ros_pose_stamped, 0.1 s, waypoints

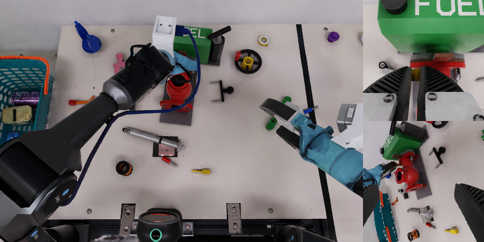R 260 -209 196, 68 45 -58, -30 -56 -77, 93. L 459 22 94, 54 -8 -84, -14 -99 1, 11. Camera 106 -15 709, 28 1 -96, 0 -100 -1
right_pose: {position: {x: 0.2598, y: -0.2094, z: 0.1957}, orientation: {x: -0.839, y: 0.296, z: -0.274, w: 0.365}}
right_gripper: {position: 0.0929}
left_pose: {position: {x: 0.4589, y: 0.0225, z: 0.0937}, orientation: {x: 0.956, y: -0.067, z: 0.284, w: 0.024}}
left_gripper: {position: 0.0107}

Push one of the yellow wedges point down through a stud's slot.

right_pose: {position: {x: 0.2595, y: -0.2090, z: 0.1959}, orientation: {x: -0.841, y: 0.294, z: -0.273, w: 0.363}}
right_gripper: {position: 0.0933}
left_pose: {position: {x: 0.4620, y: 0.0227, z: 0.0804}, orientation: {x: 0.955, y: -0.067, z: 0.289, w: 0.023}}
left_gripper: {position: 0.0000}
